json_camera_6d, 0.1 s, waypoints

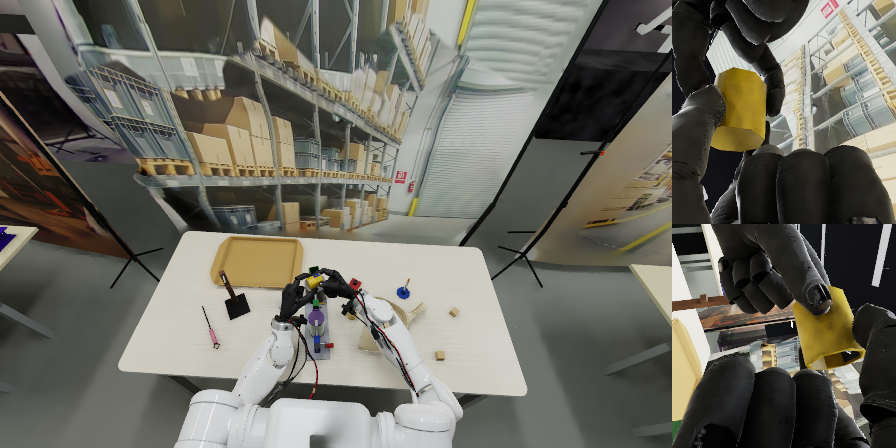R -67 202 1030, -69 -43 -59, 49 33 -81, 42, tips 5 -111 207, 11 -164 201, -3 -123 128, 10 -123 116, 29 -121 107. L -83 205 1030, 87 -48 -8, -44 -85 29, 36, tips -7 121 222, -7 165 205, -14 122 126, 0 125 114, 14 123 106. Camera 1255, 3 -66 -75
{"right": {"position": [-0.067, 0.202, 1.030], "rotation": [-0.537, 0.843, 0.014, 0.490, 0.326, -0.809], "gripper": 0.042, "thumb": [0.005, -0.111, 0.207], "index": [0.011, -0.164, 0.201], "middle": [-0.003, -0.123, 0.128], "ring": [0.010, -0.123, 0.116], "little": [0.029, -0.121, 0.107]}, "left": {"position": [-0.083, 0.205, 1.030], "rotation": [0.209, 0.216, 0.954, -0.439, -0.851, 0.289], "gripper": 0.036, "thumb": [-0.007, 0.121, 0.222], "index": [-0.007, 0.165, 0.205], "middle": [-0.014, 0.122, 0.126], "ring": [0.000, 0.125, 0.114], "little": [0.014, 0.123, 0.106]}}

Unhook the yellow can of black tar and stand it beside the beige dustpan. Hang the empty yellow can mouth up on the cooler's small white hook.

{"right": {"position": [-0.067, 0.202, 1.031], "rotation": [-0.538, 0.843, 0.014, 0.487, 0.324, -0.811], "gripper": 0.031, "thumb": [0.008, -0.113, 0.206], "index": [0.012, -0.162, 0.200], "middle": [-0.003, -0.123, 0.128], "ring": [0.010, -0.123, 0.116], "little": [0.029, -0.121, 0.107]}, "left": {"position": [-0.083, 0.205, 1.030], "rotation": [0.207, 0.217, 0.954, -0.440, -0.850, 0.289], "gripper": 0.031, "thumb": [-0.008, 0.121, 0.222], "index": [-0.007, 0.165, 0.205], "middle": [-0.014, 0.122, 0.126], "ring": [0.000, 0.125, 0.114], "little": [0.014, 0.123, 0.106]}}
